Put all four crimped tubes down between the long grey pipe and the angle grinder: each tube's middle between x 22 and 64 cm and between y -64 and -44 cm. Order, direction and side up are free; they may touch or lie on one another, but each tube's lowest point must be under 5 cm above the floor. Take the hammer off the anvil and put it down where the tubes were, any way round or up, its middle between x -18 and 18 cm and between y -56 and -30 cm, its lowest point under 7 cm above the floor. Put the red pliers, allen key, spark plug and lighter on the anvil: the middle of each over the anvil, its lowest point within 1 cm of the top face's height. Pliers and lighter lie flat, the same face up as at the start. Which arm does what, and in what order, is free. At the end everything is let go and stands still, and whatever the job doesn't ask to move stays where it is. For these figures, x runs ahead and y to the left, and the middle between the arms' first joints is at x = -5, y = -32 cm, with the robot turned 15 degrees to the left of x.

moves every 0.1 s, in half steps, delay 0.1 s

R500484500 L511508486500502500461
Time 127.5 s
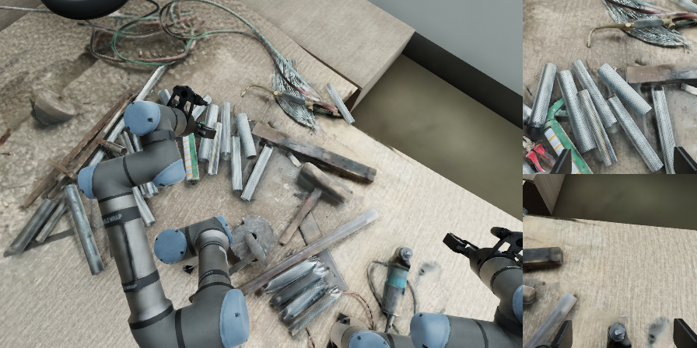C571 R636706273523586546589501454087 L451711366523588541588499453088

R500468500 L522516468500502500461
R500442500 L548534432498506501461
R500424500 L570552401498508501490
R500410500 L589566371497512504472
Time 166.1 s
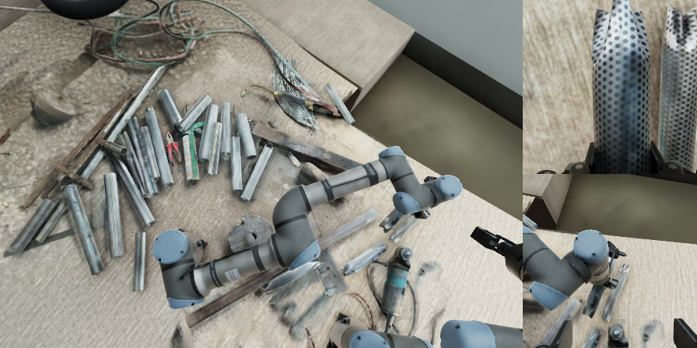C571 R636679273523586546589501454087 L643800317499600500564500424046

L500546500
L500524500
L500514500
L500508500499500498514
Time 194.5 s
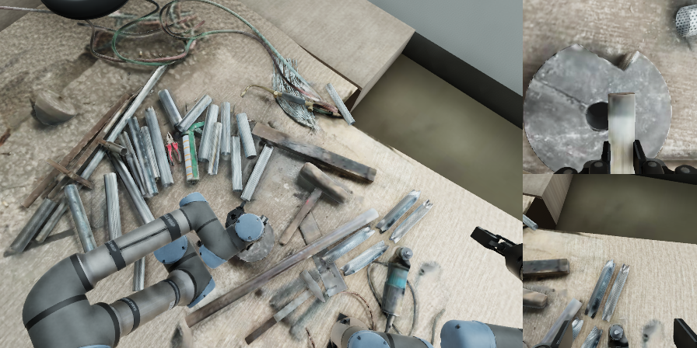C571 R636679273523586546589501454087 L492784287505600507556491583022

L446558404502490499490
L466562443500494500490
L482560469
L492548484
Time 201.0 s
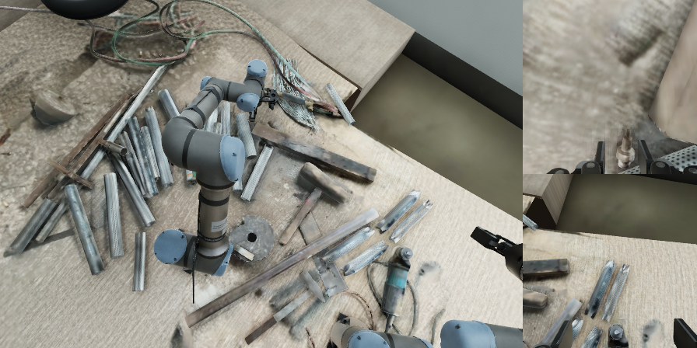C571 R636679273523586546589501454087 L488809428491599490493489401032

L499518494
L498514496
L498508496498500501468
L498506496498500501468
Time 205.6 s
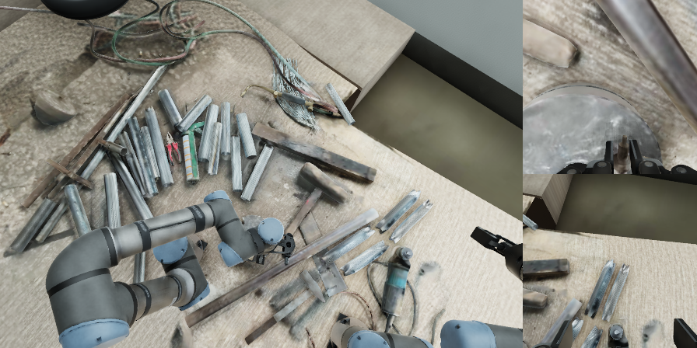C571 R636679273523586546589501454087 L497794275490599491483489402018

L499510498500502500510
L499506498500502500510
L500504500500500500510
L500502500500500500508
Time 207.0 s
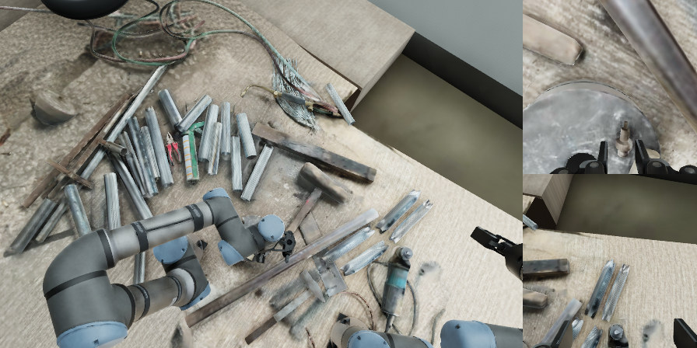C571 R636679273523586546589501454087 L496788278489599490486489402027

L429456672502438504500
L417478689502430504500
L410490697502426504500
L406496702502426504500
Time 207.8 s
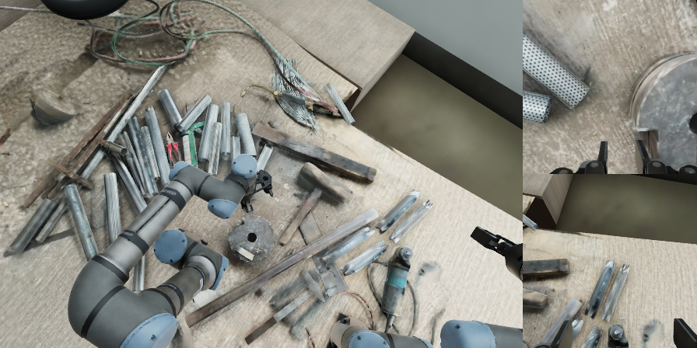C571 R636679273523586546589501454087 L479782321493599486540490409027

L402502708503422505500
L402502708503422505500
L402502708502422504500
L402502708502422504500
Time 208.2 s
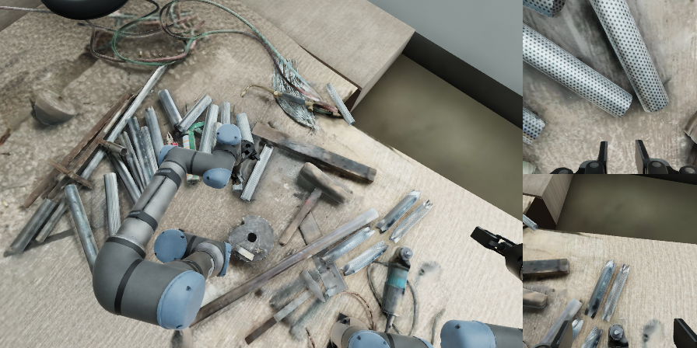C571 R636679273523586546589501454087 L467782345495599485567492426027

L402502708500424504500
L402504708500424504500
L402504708500424504500
L403504710503422505500
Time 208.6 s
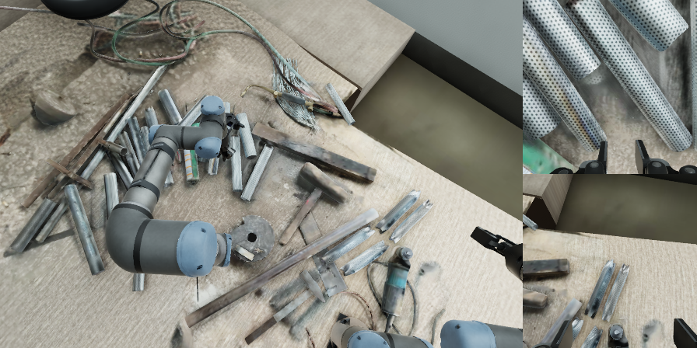C571 R636679273523586546589501454087 L456782370498599484587494451027

L403504710503422505500
L403504710503422505500
L403504710502422504500
L404504707502422504500
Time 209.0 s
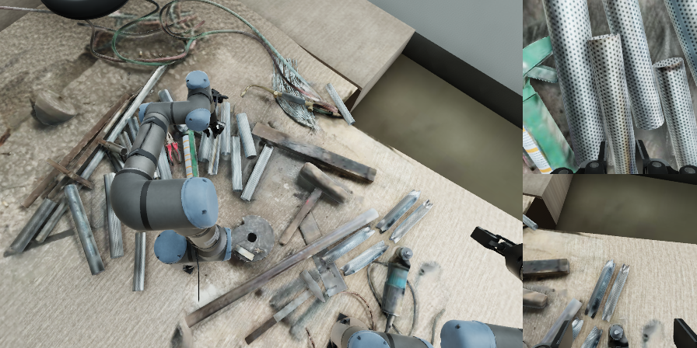C571 R636679273523586546589501454087 L445783395501599485598496481027

L404504707500424504500
L404504707500424504500
L404504707500424504500
L404504707500422504500
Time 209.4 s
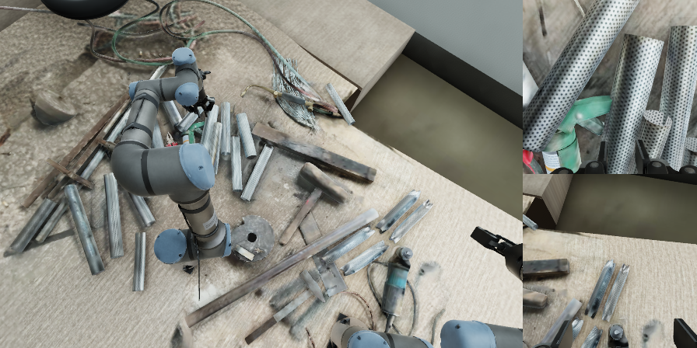C571 R636679273523586546589501454087 L434783420504599486599498513027

L408516701502424504500
L411526694502426504500
L432544652502442504500
L450558609501458502500
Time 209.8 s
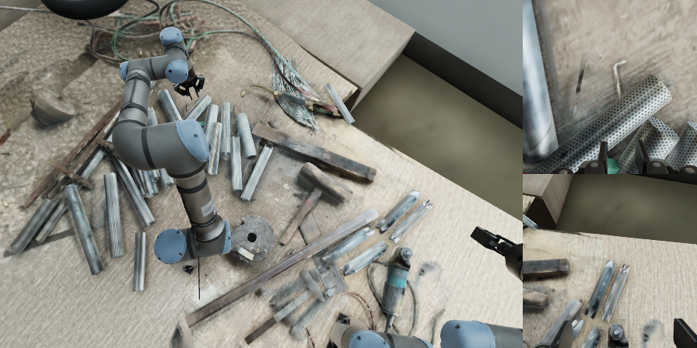C571 R636679273523586546589501454087 L423785444506599488590499543027

L470550567501474502500
L483536536500486500500
L490520521500492500500
L496510509
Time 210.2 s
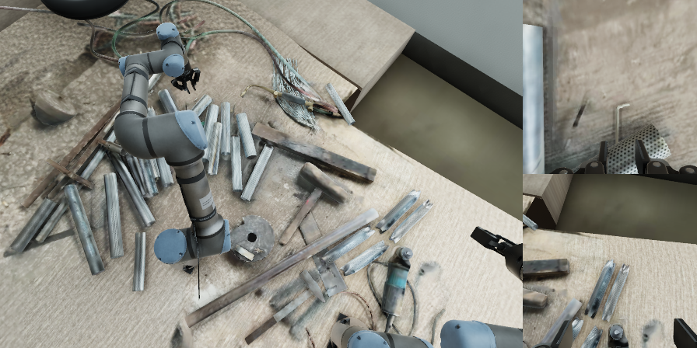C571 R636679273523586546589501454087 L418791454507599489583500555027

L498504505
L499502503
L499500503
hold
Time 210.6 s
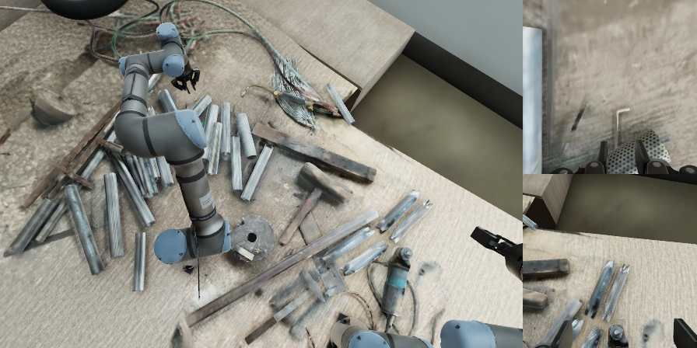C571 R636679273523586546589501454087 L418792455507599490583500556027

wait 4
L501514497496502497500
L501526497493502495500
L502556495486504491500
L501580493480504488500
L504588491481504490500
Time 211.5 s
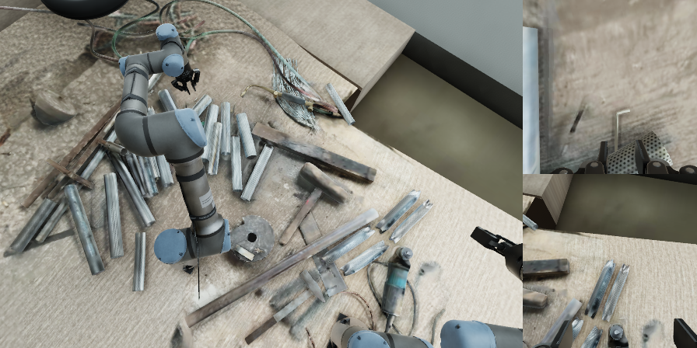C571 R636679273523586546589501454087 L418795455509599487583500556027

L505590488484504490500
L505578488490502494500
L507568487495502496500
L506554490
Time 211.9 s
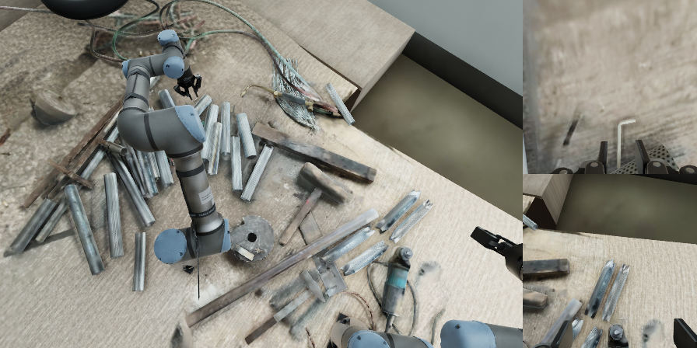C571 R636679273523586546589501454087 L418805454513597480584500554027

L506544490
L505532493
L503524494
L502518495
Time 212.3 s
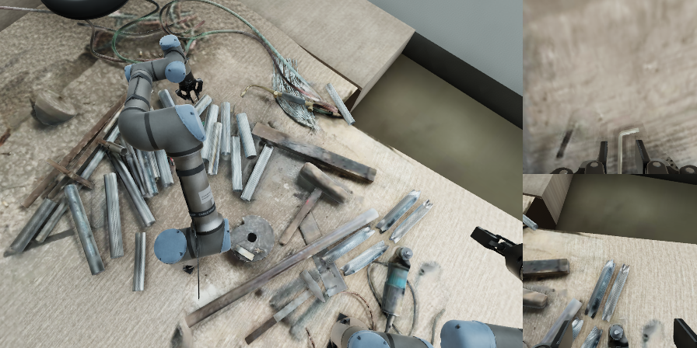C571 R636679273523586546589501454087 L419810453513597480584500554027

L503514496
L503510496
L501508497
L501506497498500501473
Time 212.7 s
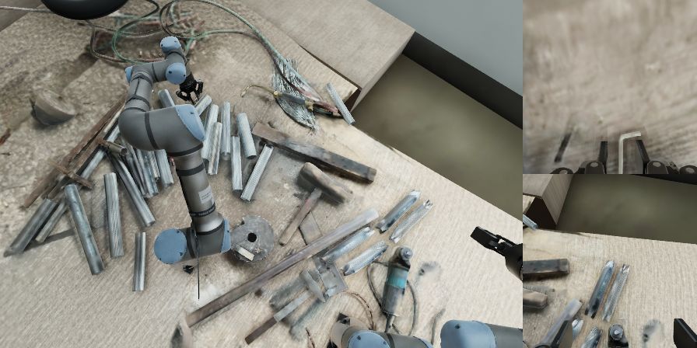C571 R636679273523586546589501454087 L419811453513597480584500554027

L501504497498500501473
L501504497498500501473
hold
L501500497498500501483
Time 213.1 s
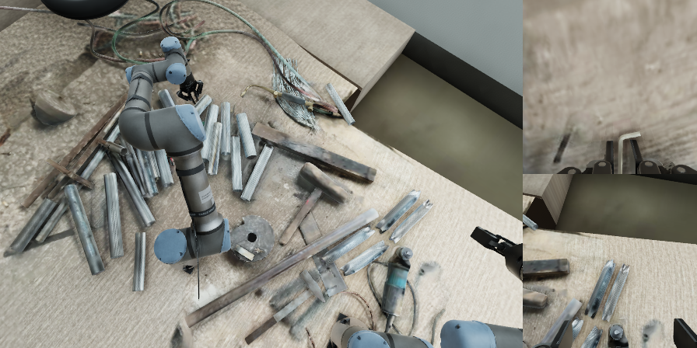C571 R636679273523586546589501454087 L419812453513597480584500554010

hold
L500498500
hold
hold
hold
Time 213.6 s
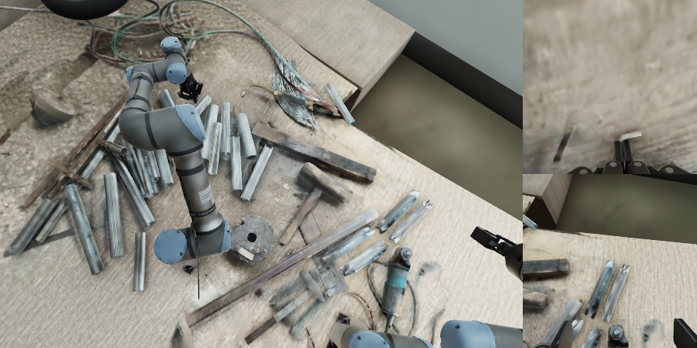C571 R636679273523586546589501454087 L419812452513597479584500554003

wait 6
L491496509
L480492517
L474474524
L468458530
L469410532
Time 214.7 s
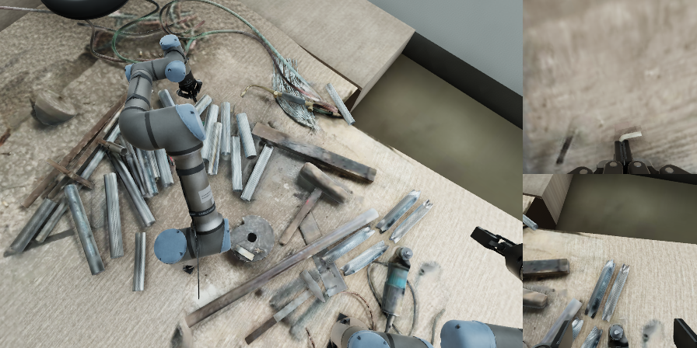C571 R636679273523586546589501454087 L418810454513597479584501554003

L469370536
L489354492500502500497
L507348449502504499497
L533380390502506499497
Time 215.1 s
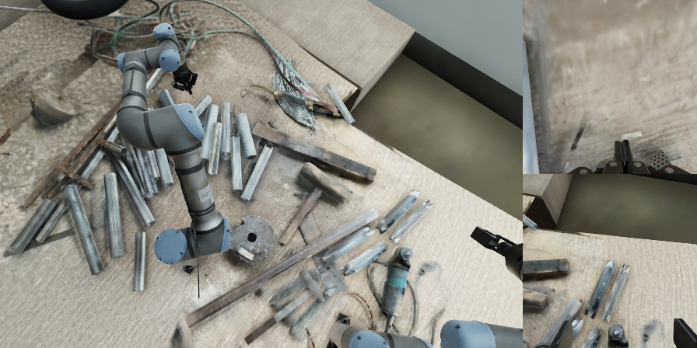C571 R636679273523586546589501454087 L415798457513597479584501554003

L553416345502508499497
L567452312500510500497
L577474296500510500497
L580486285500512500497
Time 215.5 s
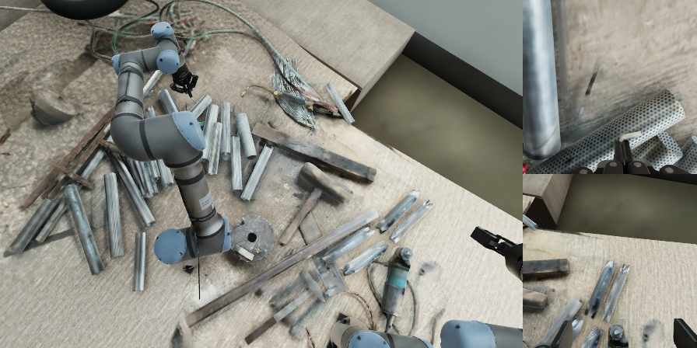C571 R636679273523586546589501454087 L420786441513597479586500551003

L583492282500512500497
L584494279500512500497
L584494279502512499497
L584496279502510499497
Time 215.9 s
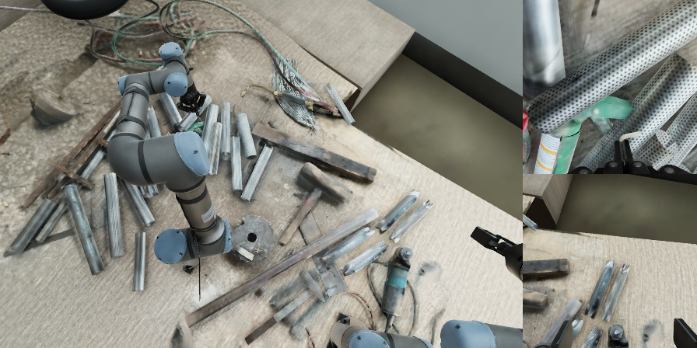C571 R636679273523586546589501454087 L430785416512597478588500547003

L584496279502510499497
L584496279500510500497
L584496279500510500497
L583498282500510500497
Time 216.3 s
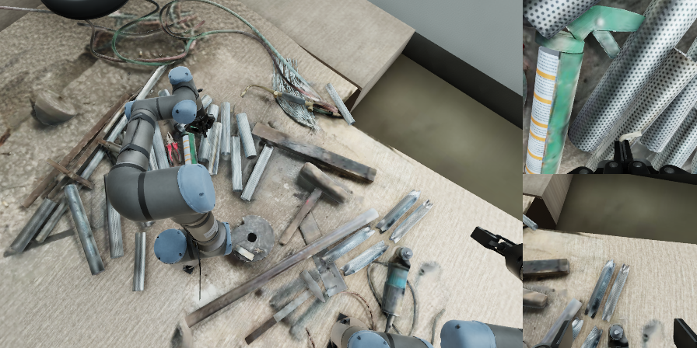C571 R636679273523586546589501454087 L440784390511597478590500543003

L583498282500512500497
L583498282500512500497
L582498280500512500497
L584498279500510500497
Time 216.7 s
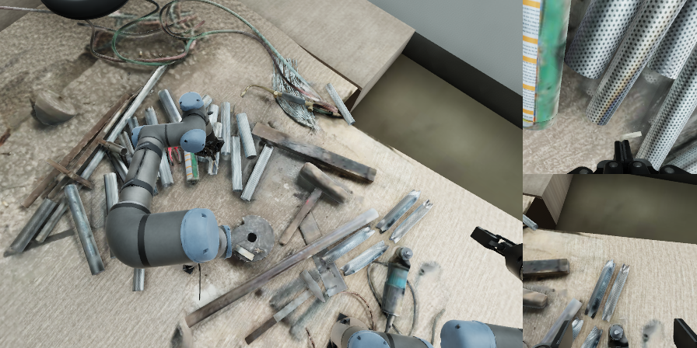C571 R636679273523586546589501454087 L450783364509597477592500539003

L582498280500510500497
L582500280500510500497
L582500280500510500497
L582500280500510500497
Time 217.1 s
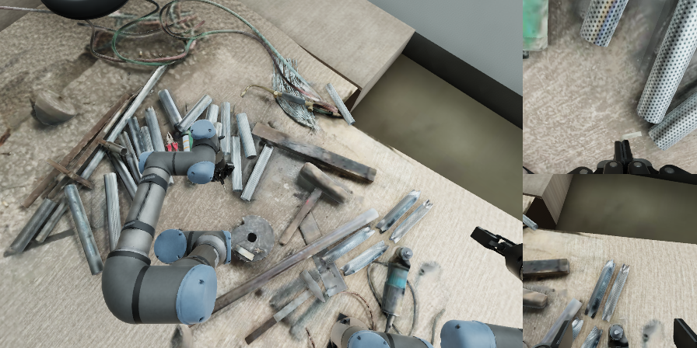C571 R636679273523586546589501454087 L460782337508597477594500535003

L582500280500510500497
L579506286500510500497
L575512292500510500497
L557538336500508500497
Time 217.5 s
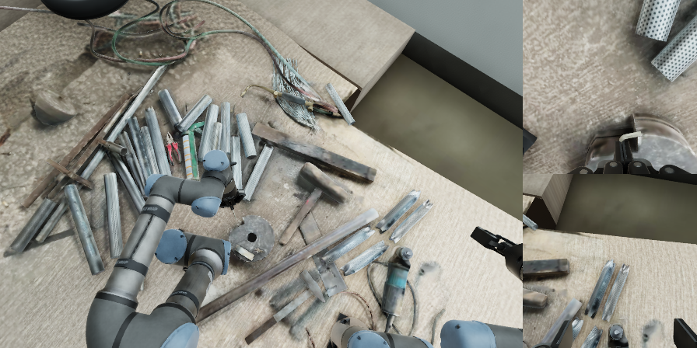C571 R636679273523586546589501454087 L471782312507597477595501531003

L540562378499506498497
L523568423
L514566457
L506554477
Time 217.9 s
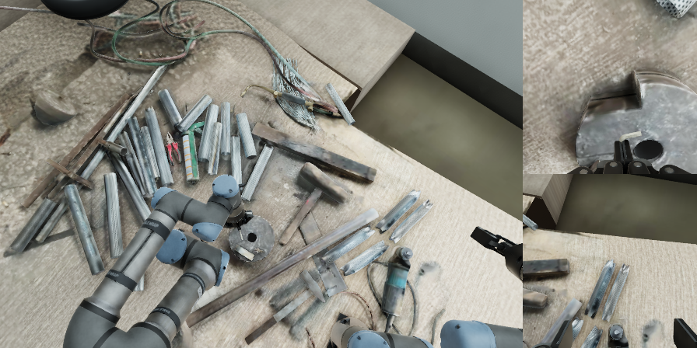C571 R636679273523586546589501454087 L476788295507597477596500528003

L503544489
L502532495
L501524497
L501518497500500500514
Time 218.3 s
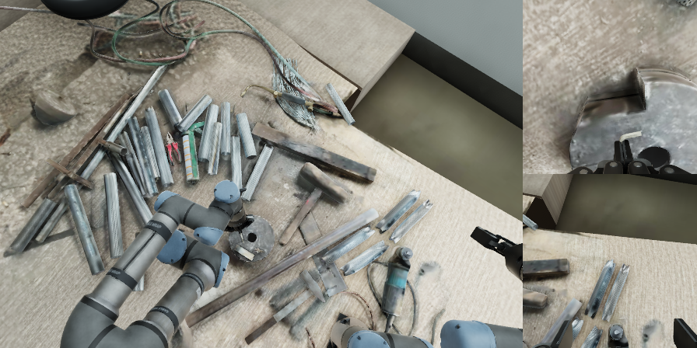C571 R636679273523586546589501454087 L477793294507597476596500528003

L501512497500500500511
L501508497500500500511
L499506498500500500511
L499504498
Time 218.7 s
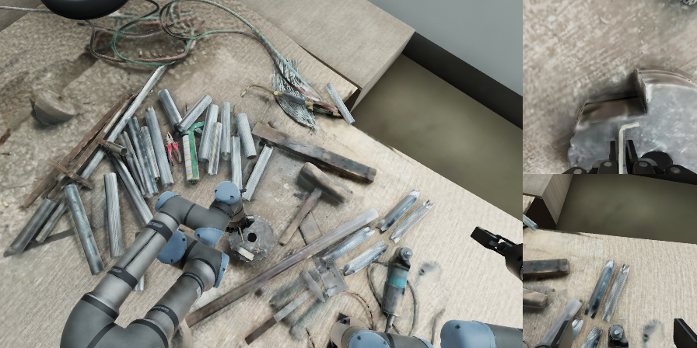C571 R636679273523586546589501454087 L477794293507597477596500528013

hold
hold
hold
hold
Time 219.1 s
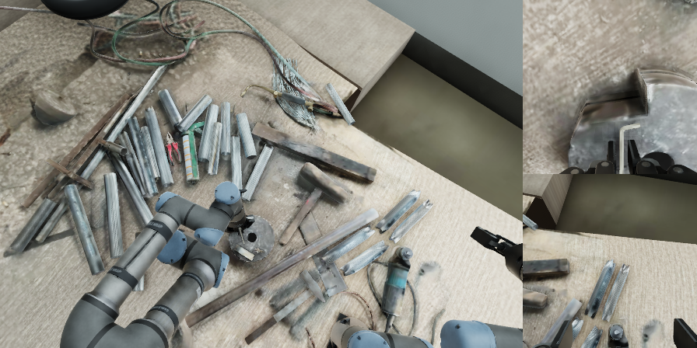C571 R636679273523586546589501454087 L477795293507597476596500528014

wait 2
L500478504
L498458510
L490420532500500500511
L481388555502498499511
L456404597502496499511
L431428632504492500511
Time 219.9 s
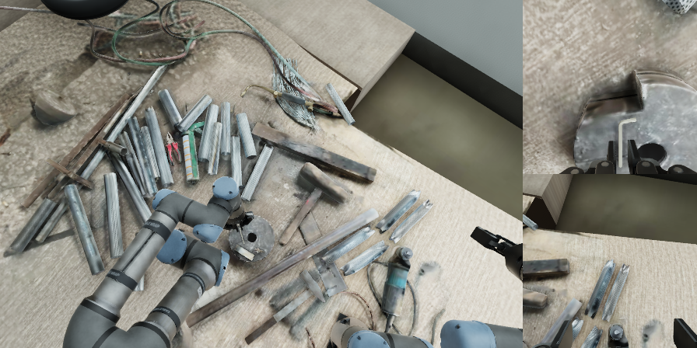C571 R636679273523586546589501454087 L476787296507597476596500528018

L405458657504488500500
L388482670504486500500
L374494675504486498500
L365500675504486498500
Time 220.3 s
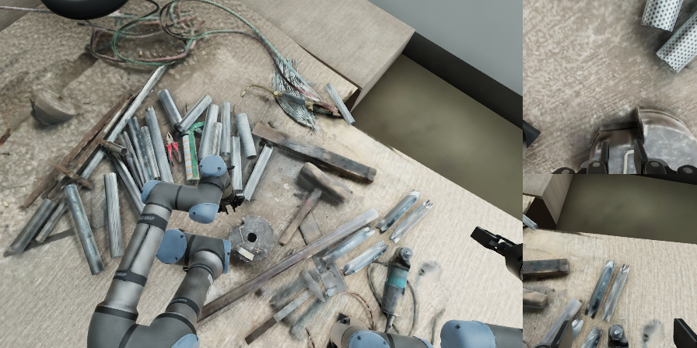C571 R636679273523586546589501454087 L466781314508597478595499532025

L358502674505486497500
L352504671506486499500
L349504670506486499500
L347504669506486499500
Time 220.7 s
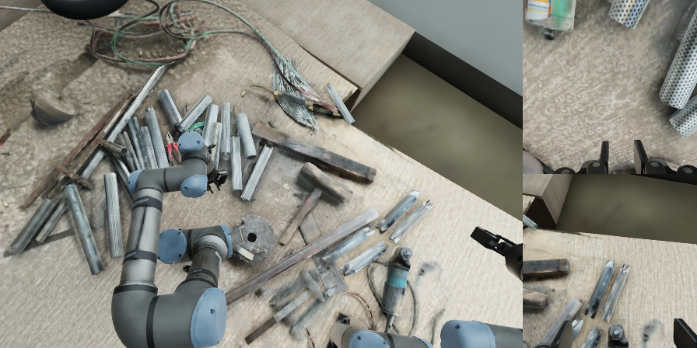C571 R636679273523586546589501454087 L450781335511598481593497538025

L346504667504486500500
L346506667504486498500
L345506666504486498500
L346506667505486497500
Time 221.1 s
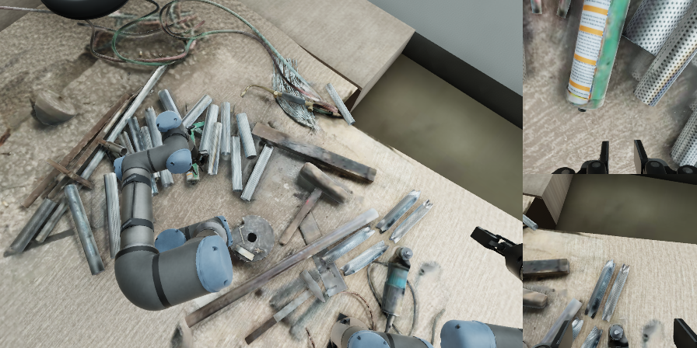C571 R636679273523586546589501454087 L432782355512598483590496543025

L346508667505486497500
L346508667506486499500
L358532657506486499500
L368556645504486500500
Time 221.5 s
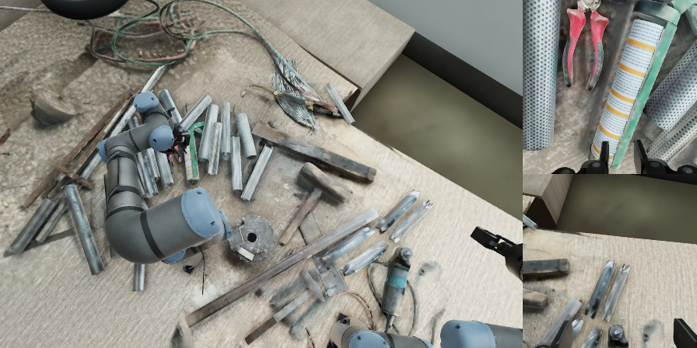C571 R636679273523586546589501454087 L414782375514598486587494548025

L406572605504490498500
L439582570502492499500
L467566540
L484546522
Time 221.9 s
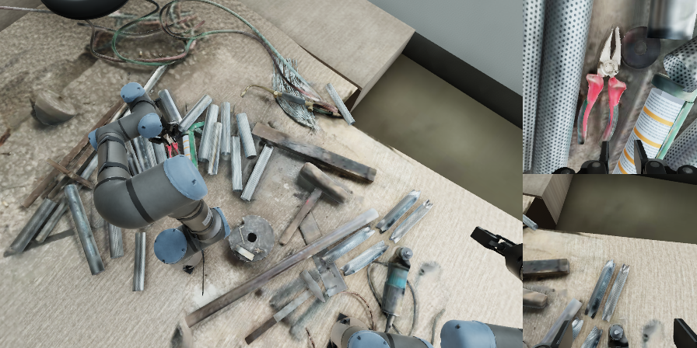C571 R636679273523586546589501454087 L402790388515598488585493552025

L492526511
L497516504
L499508503
L500504500
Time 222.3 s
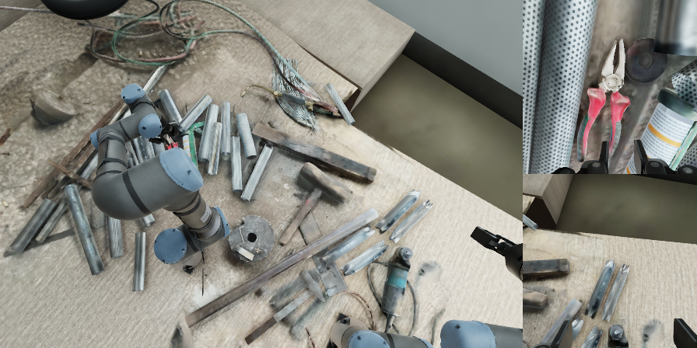C571 R636679273523586546589501454087 L400794390515598489585493553025

hold
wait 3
L503518494
L507538487501502497500
L511564483
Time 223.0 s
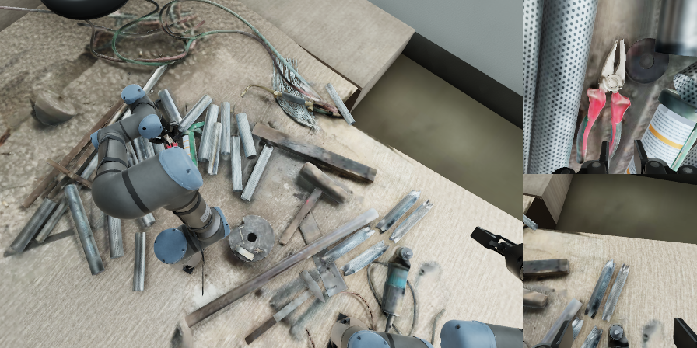C571 R636679273523586546589501454087 L400795390515598489584493553025

L515584481
L514582484
L513574486
L509558491
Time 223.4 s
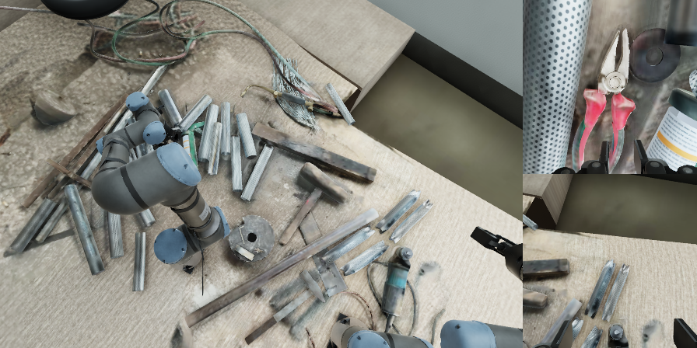C571 R636679273523586546589501454087 L402803388516598489585492553025

L508546494
L507534496
L505526497
L504518498
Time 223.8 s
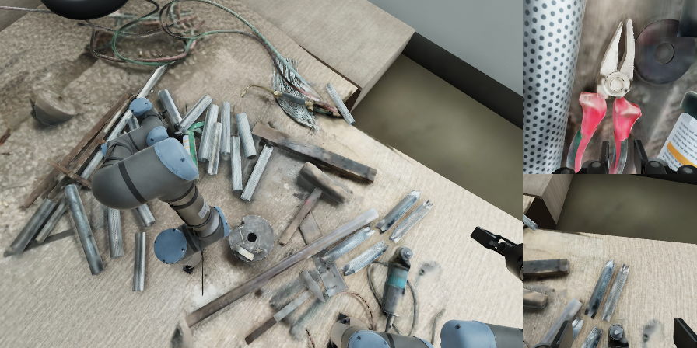C571 R636679273523586546589501454087 L403809387516598489585492552025

L502512499
L502506499502502499475
L501502502502502499475
L501500502502502499475
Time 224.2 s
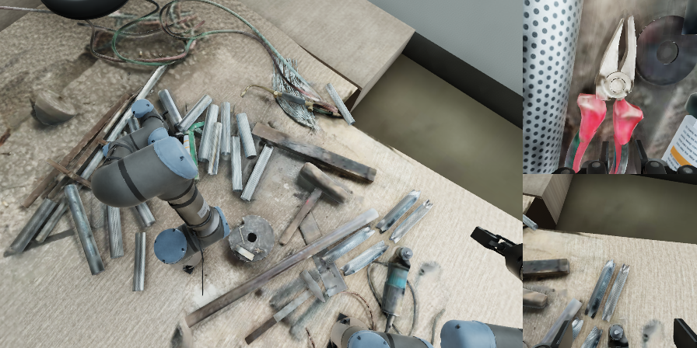C571 R636679273523586546589501454087 L403811387516598489585492552025

hold
L500498500500500500486
L500498500500500500486
L503484505500500500486
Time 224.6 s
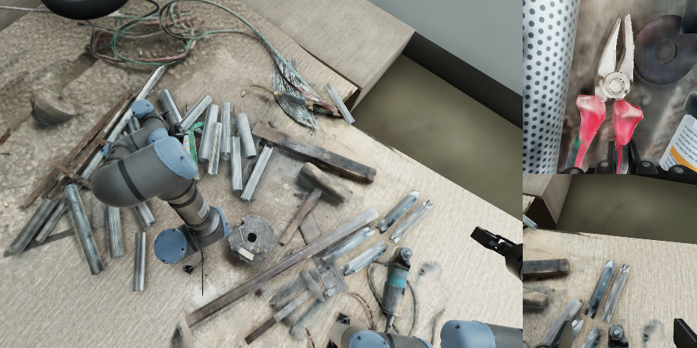C571 R636679273523586546589501454087 L403811387517598489585491552014

L507472510
L507428510
L506386511
L523356488501498502490
L542338467501496502490
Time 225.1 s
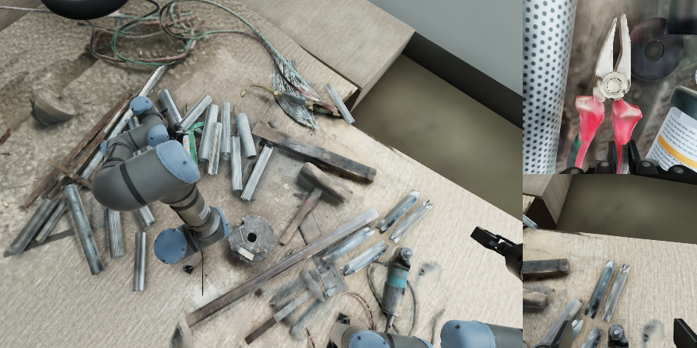C571 R636679273523586546589501454087 L404805388517598489585491552014

L579368430501494502490
L609402401500490500490
L633438378500490500490
L649466360500488500490
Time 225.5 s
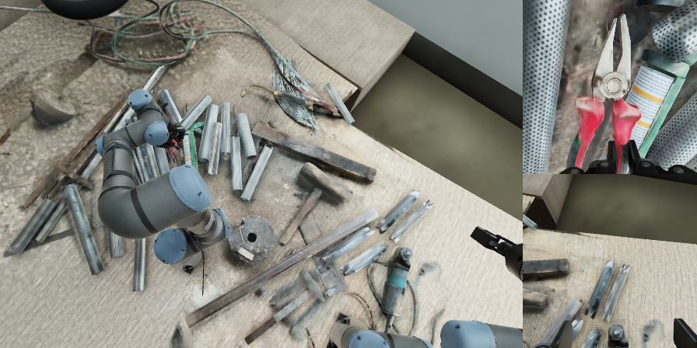C571 R636679273523586546589501454087 L412789381517598490584491553014

L656480352500488500490
L658488349500488500490
L658490349500488500490
L658492349500488500490
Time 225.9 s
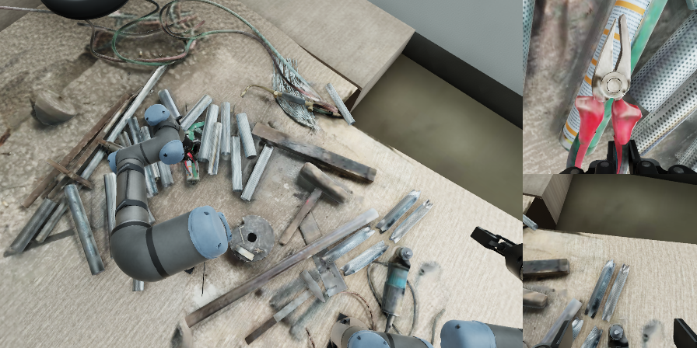C571 R636679273523586546589501454087 L430785364517598490581491557014

L658492349500488500490
L660494348500488500490
L659494346500488500490
L659494346500488500490
